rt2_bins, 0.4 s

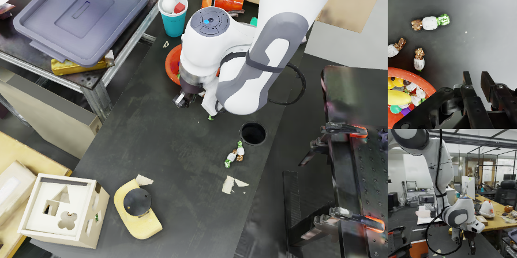R 540 -231 96, 13 -10 -99, 59 81 -1, 19. Camera 503 243 868, 2 -45 -89, -100 -7 1

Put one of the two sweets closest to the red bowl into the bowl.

0 115 100 126 130 131 115 199
